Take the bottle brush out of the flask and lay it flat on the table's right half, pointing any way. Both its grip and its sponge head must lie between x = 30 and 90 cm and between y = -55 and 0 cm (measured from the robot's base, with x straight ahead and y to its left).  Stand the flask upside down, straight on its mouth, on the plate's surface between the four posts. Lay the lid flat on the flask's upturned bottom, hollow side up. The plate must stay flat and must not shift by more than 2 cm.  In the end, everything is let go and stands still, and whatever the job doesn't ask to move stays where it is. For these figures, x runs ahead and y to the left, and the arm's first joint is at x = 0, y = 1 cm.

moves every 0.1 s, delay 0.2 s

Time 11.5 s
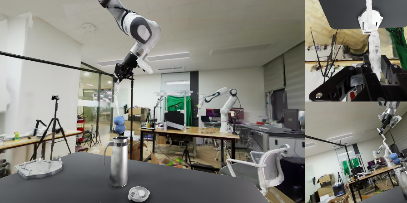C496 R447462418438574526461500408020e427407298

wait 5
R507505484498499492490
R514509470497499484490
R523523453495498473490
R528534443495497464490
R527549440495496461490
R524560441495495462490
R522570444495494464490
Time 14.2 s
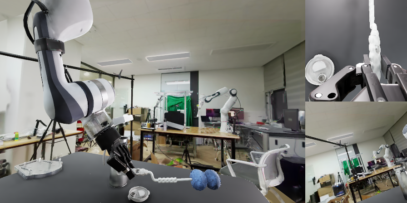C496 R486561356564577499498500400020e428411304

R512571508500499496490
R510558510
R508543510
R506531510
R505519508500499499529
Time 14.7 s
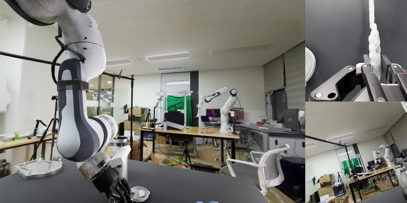C496 R488585355566575499500499400020e432427323

R505510507500499499529
R504505506500499499529
R503503504500499499522
R503503503500499499514
R502503501500499499506
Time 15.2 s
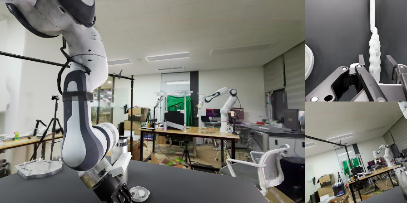C496 R488591357567575500500500400044e433433328

R502503501
R502502500
hold
hold
hold
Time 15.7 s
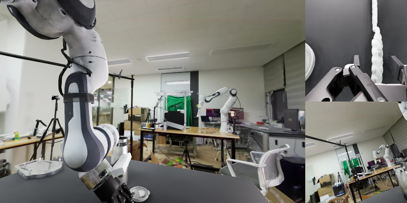C496 R489592357567574500501500400050e433433328

hold
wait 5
R496486500
R493472500
R488456502508501501500
R483443501515501501500
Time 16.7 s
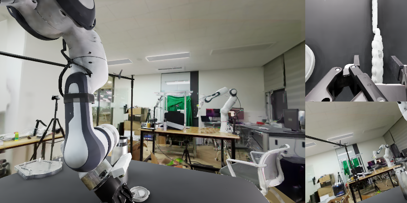C496 R489591357568574501501500400050e432433328

R477441503527502502506
R473445504535502503506
R469452506542503505500
R467457509545503506500
R466462512547504508500
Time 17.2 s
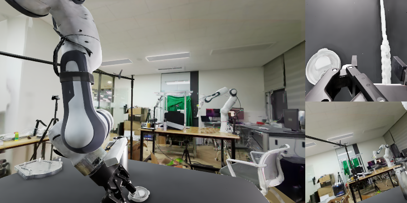C496 R484576362567572521501527404056e429422319

R466464514548503509500
R466467516548503511500
R466469517548503512500
R466472517548503514500
R467475518547503516500
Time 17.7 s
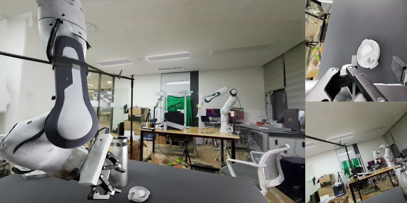C496 R472565370561554558493577436056e427415312

R467481519545504517500
R468486520544504519500
R468491522543505520500e491541544
R470494522542506520500e489548546
R471496524541509521500
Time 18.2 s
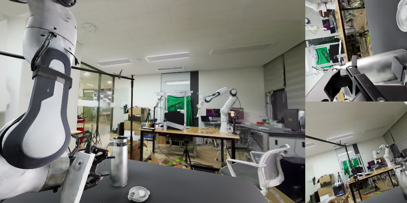C496 R457554380554519582470595498056e424422320

R470497526541511521500
R472499527540514523500
R475501527539516523500
R480502525534518522500
R485503522530519520500
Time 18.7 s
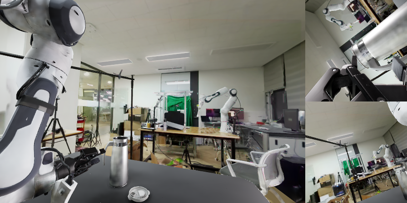C496 R444550390558493581447573544056e421436332

R491504518526520518500
R496504516522520516500
R499504514520521515500
R501504512518522515500
R503504512517524515500
